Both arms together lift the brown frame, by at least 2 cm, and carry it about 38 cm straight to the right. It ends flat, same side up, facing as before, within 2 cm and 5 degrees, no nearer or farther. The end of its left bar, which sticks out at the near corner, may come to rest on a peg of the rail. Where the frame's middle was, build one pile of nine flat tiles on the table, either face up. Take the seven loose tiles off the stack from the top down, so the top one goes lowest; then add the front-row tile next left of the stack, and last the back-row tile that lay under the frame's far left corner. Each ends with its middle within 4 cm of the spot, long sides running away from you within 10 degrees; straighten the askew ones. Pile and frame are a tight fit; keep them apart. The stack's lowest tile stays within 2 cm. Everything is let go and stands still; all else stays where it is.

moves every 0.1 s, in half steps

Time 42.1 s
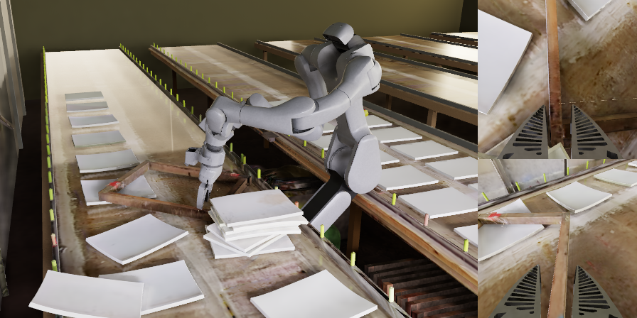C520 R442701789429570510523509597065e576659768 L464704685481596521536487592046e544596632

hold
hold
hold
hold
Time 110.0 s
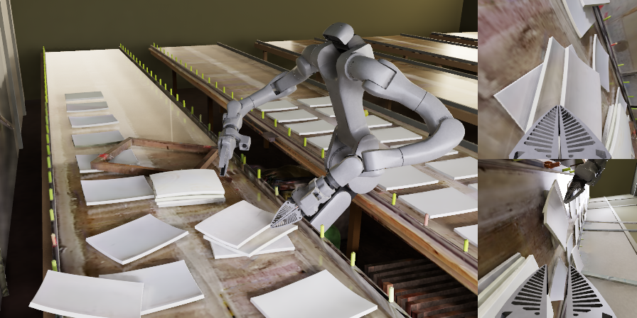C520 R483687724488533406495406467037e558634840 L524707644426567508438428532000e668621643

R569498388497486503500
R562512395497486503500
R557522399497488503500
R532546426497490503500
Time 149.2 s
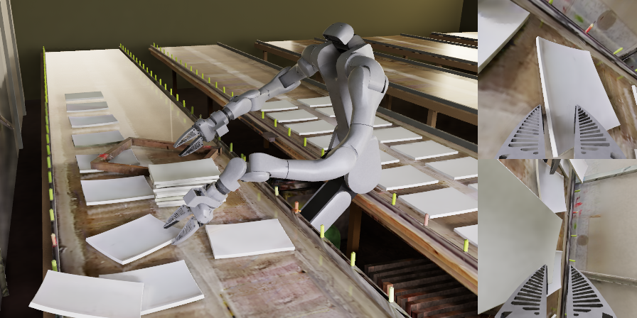C520 R435673746424545452462411477038e563628845 L438713641430571504453450573061e581642635

R473440419501528504500e409570421
R469436413498528506500e406584389
R471436424494520506500
R477444403493522502500
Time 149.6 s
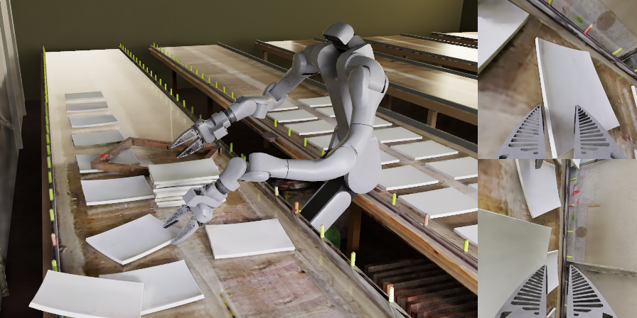C520 R434669729417546468457411482039e546643824 L437712641429571504454450573061e581642635

R489476380499528497500
R484468352496532499500e444564256
R486472340495532496500e507554219
R489516350496526492500e542526248
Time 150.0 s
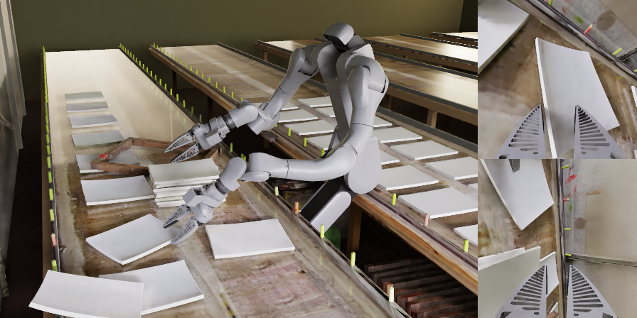C520 R430666707413547486454412491039e539654787 L437712641429571504454450573061e581642635

R484550365499520491500e548496286
R468572408498510493500
R450578449
R440582479e521484440
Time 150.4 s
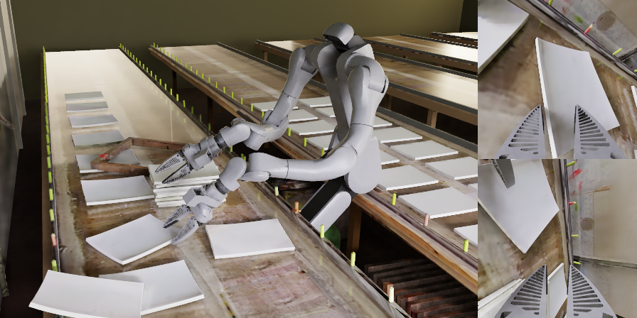C520 R422680690413549491451413495039e545652759 L437712641429571504454450573061e581642635

R438584485e520480437
R456594480
R457584489
R452566504
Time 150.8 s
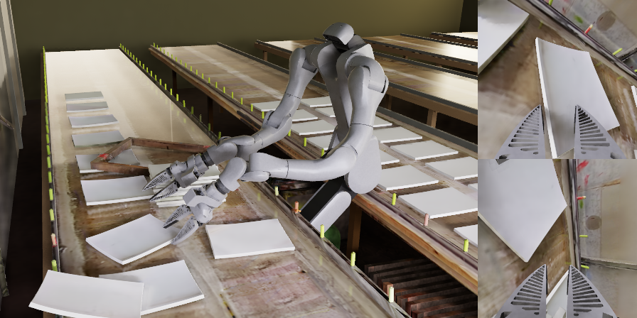C520 R411697688414550492451413495039e547648750 L437712641429571504454450573061e581642635

R453556513
R468552512
R483552505
R494544500
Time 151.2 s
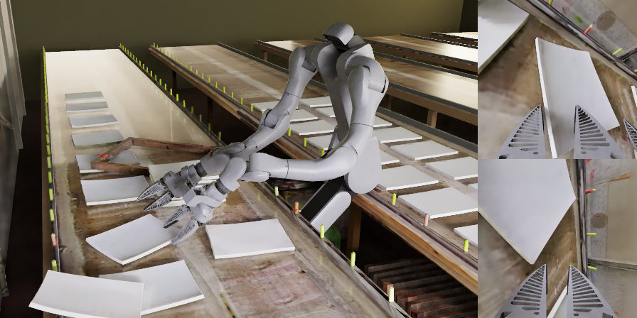C520 R405708691413549492451413495039e544645747 L437712641429571504454450573061e581642635

R499534497
R499516496
R501504498
hold
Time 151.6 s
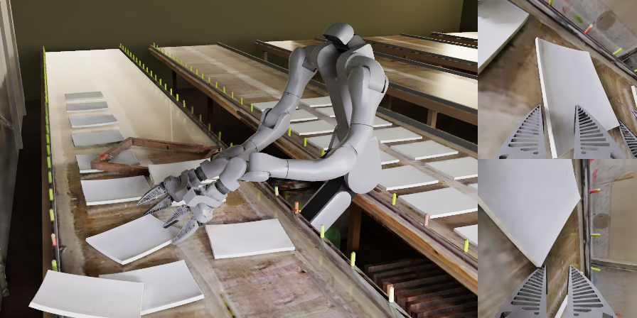C520 R405711690414549491451413495039e544644745 L437712641429571504454450573061e581642635

hold
R499504502
R499504502
hold
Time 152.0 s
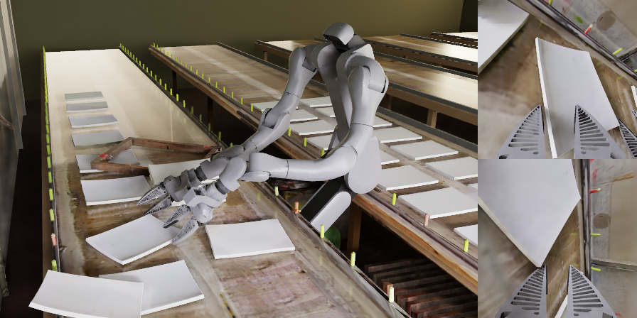C520 R405711690414550491451413495039e544644745 L437712641429571504454450573061e581642635

hold
hold
R504500495 L498500506
R508500490 L493500513
R508500488 L490498516
